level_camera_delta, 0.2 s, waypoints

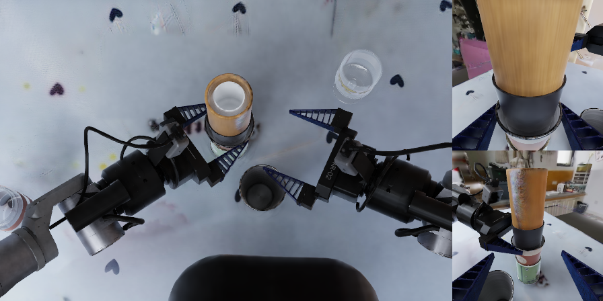R 90 960 234, -90 12 42, 42 -1 91, 103. L 6 1008 276, 82 12 56, 57 -2 -82, 82. Camera 1145, 0 98 22, 100 0 0

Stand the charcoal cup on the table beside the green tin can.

R500500500500500500501 L500504501501500500484
